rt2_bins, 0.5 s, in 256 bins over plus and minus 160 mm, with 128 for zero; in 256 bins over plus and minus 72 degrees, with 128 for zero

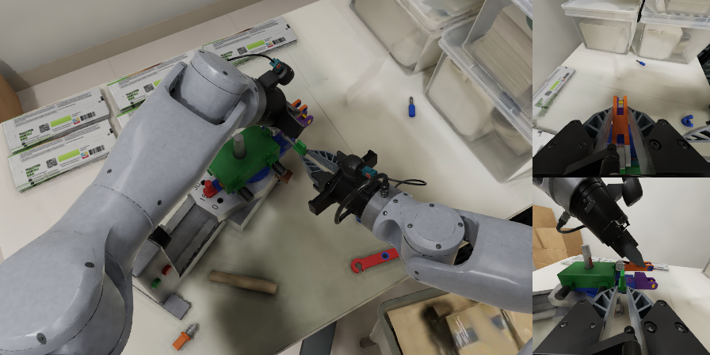R 426 -218 140, 94 23 -26, 24 -97 0, 12. L 515 -236 144, 17 -64 -74, -97 -26 0, 22. Camera 117 23 809, 41 -21 -89, -47 -89 0

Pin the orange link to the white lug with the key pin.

0 130 132 128 127 129 129 255 128 128 128 128 128 128 255
